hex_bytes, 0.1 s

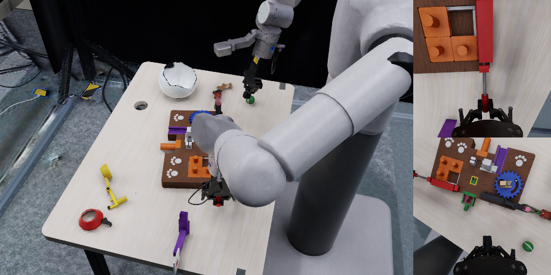R 123 831 975, -27 94 -22, -29 14 95, 0. L 32 940 662, 0 100 1, 100 1 -4, 13. Camera 984, 0 72 69, 100 0 0

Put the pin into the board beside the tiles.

800800800800800800FFF841804802800800800DF1
